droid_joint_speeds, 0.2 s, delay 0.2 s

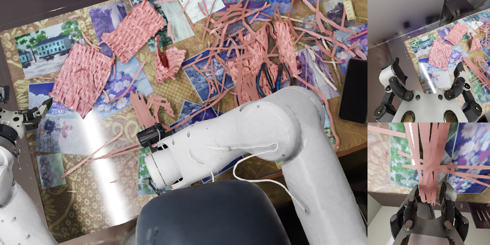R joints -159 104 128 -98 92 37 5, 248 25 28, -1 0 -100, 31 -95 0, 54. L joints 82 -85 -117 -117 61 -34 -69, 465 344 215, 81 -22 -54, -26 -97 1, 121. Camera 188 11 1251, 15 -2 -99, -15 -99 0

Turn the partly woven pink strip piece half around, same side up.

[0.02, -0.01, 0.01, -0.01, 0.00, 0.00, 0.01, 0.89, 0.00, 0.00, 0.00, 0.00, 0.00, 0.00, 0.00, 0.00]
